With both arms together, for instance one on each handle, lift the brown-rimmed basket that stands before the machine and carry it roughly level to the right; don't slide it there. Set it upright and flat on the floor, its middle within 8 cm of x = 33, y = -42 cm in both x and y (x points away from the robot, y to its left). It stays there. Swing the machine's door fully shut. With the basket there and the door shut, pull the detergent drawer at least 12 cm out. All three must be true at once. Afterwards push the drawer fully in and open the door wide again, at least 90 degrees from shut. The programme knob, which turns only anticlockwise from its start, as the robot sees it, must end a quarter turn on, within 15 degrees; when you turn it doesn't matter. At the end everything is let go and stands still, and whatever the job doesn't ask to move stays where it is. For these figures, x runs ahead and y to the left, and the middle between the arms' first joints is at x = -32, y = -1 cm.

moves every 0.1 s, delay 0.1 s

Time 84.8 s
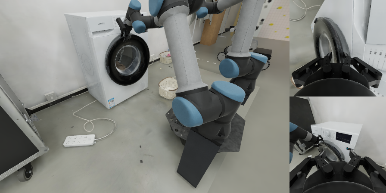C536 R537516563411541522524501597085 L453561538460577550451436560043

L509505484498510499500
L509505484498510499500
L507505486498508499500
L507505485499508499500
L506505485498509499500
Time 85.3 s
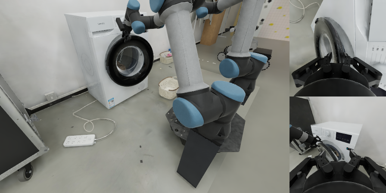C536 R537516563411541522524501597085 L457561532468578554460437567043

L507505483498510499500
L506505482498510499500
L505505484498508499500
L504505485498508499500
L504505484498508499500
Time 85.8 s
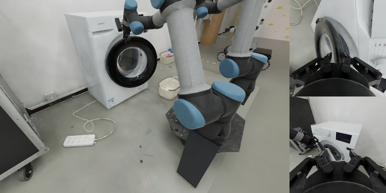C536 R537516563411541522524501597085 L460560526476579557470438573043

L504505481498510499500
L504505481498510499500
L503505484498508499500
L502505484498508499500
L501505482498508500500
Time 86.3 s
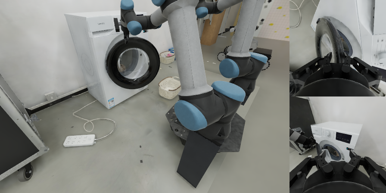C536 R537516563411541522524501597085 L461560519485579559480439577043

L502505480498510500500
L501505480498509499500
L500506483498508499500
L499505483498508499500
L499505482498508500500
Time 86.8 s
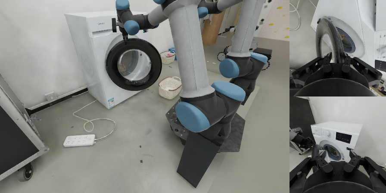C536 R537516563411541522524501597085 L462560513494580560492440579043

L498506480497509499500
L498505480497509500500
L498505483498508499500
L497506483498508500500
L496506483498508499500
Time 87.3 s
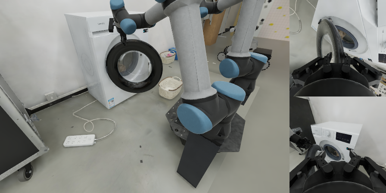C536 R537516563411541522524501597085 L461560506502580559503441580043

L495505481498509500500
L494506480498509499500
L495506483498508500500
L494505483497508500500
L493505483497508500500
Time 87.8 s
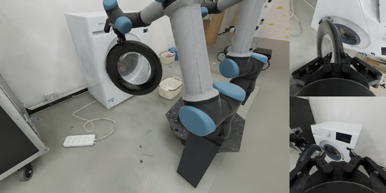C536 R537516563411541522524501597085 L460560499510581557515442580043

L492505482498509499500
L492504483499509499500
L493503486499508500500
L492502487499508500500
L491502487499508500500
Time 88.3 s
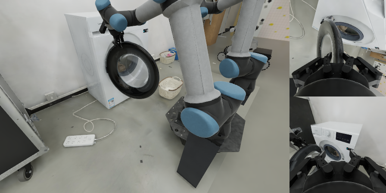C536 R537516563411541522524501597085 L457561493518582554526443578043

L490501486499509500500
L490501485499510501500
L491501488499508501500
L490501488499508500500
L490501489499508500500
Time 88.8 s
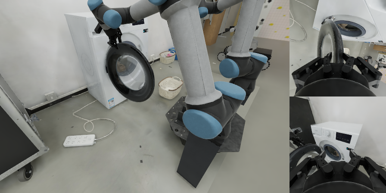C536 R537516563411541522524501597085 L453561487525583549536445575043

L488501488499510500500
L488501488499510501500
L489501489499508500500
L489501490500508500500
L488501490500508500500
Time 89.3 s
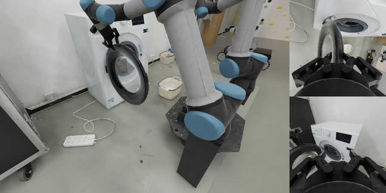C536 R537516563411541522524501597085 L448561482532584544547446569043

L486501489500509501500
L486501489499509501500
L489501492499507500500
L489501492499508500500
L488500491499508500500
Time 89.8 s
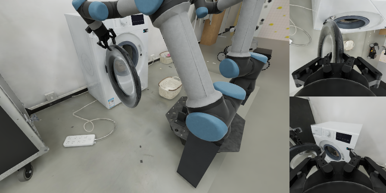C536 R537516563411541522524501597085 L443562478537584539556446563043

L489500492500507501500
L494501495
L497501498
L498498499
L499495499
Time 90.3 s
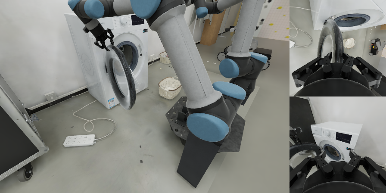C536 R537516563411541522524501597085 L441561476538585537560447559043

L499487500
L499479500
L499466500500500500521
L499460500500500500521
L499455500500500500540
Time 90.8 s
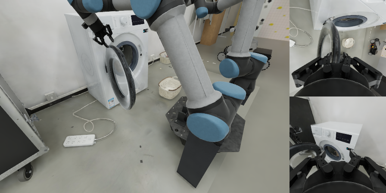C536 R537516563411541522524501597085 L441551476539585536560447560055

L499456500500500501530
L499464499500500501521
L499473500501500501514
L500486500
L500494500
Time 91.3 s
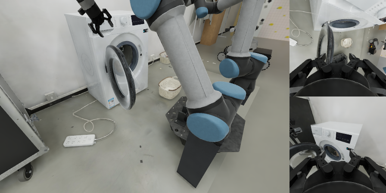C536 R537516563411541522524501597085 L440537476538585537560447560085

hold
L500498500
L500498500
L499498500
L500498500
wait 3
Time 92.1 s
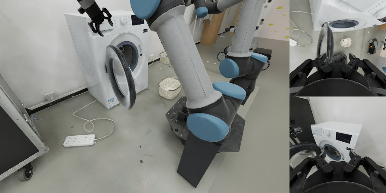C536 R537516563411541522524501597085 L440537476538585537560447560085

hold
hold
hold
hold
hold
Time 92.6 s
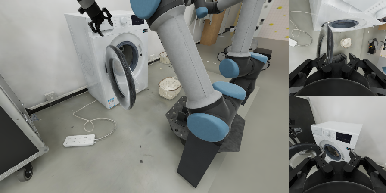C536 R537516563411541522524501597085 L440537476538585537560447560085

hold
hold
hold
hold
hold
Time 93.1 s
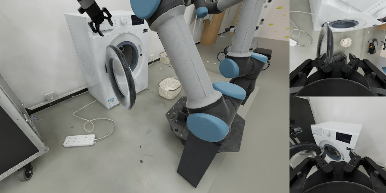C536 R537516563411541522524501597085 L440537476538585537560447559085

done
